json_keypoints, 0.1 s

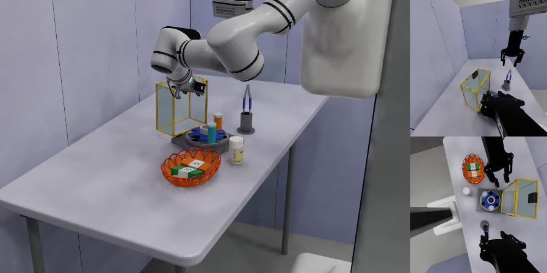R 287 -132 198, 1 0 -100, 97 -25 1, 43. L 371 28 170, 18 -83 -53, -98 -16 -9, 31. Camera -151 1232 592, 34 -85 -39, -93 -37 1
{"right": {"points": [286.6, -131.8, 318.0, 256.8, -123.9, 197.8, 317.9, -140.0, 198.2]}, "left": {"points": [349.7, 127.3, 233.3, 346.3, 23.6, 167.9, 396.7, 31.6, 172.6]}}

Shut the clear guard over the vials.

{"right": {"points": [286.5, -131.9, 317.8, 256.4, -124.1, 197.5, 318.2, -140.4, 198.0]}, "left": {"points": [398.5, 100.2, 268.6, 393.2, 0.0, 198.1, 442.7, 3.6, 207.3]}}
